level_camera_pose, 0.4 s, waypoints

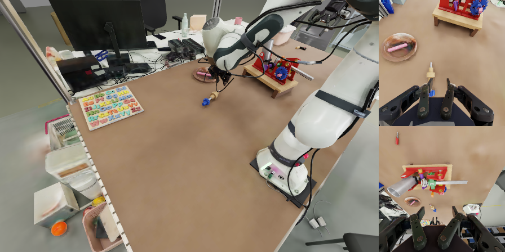R 739 288 1000, -43 87 -26, 54 1 -84, 78. L 220 507 777, 37 89 27, 75 -11 -66, 44. Camera 669, 5 76 65, 100 -7 0
R685572500457587474554501416078 L555627444537589527575489434044

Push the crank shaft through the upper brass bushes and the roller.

R685572500457586474554501416078 L532627430521586547575516436044
